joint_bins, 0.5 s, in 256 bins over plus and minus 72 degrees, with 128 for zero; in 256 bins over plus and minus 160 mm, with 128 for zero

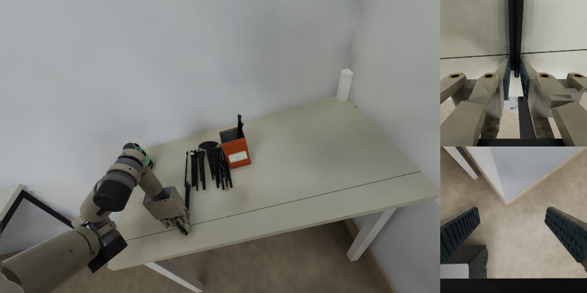R joints 117 -88 68 83 -11 -59 -154, 449 -434 -202, 41 -2 -91, -1 -100 2, 76. L joints 20 70 -49 -115 -58 125 -98, 397 388 19, -7 -5 -100, 54 -84 0, 12. Base. Head 32 50. Camera 297 22 624, 51 49 -70, 47 -85 -25

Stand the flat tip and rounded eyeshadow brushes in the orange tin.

128 128 128 128 128 128 128 255 119 121 132 136 125 122 134 100 128 128 128 128 128
